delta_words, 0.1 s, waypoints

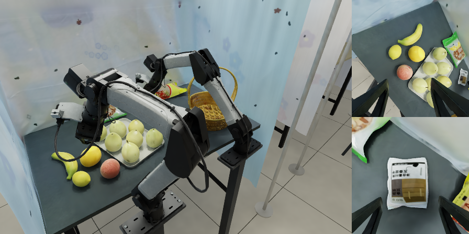R -159 643 1109, -46 87 16, 31 -1 95, 84. L -278 458 571, -45 84 30, -3 -35 94, 65. Camera 719, 0 58 82, 100 1 0

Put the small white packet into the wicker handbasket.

R left 20 down 20 tipaway 0 open 14 L right 0 tipaway 0 close 1
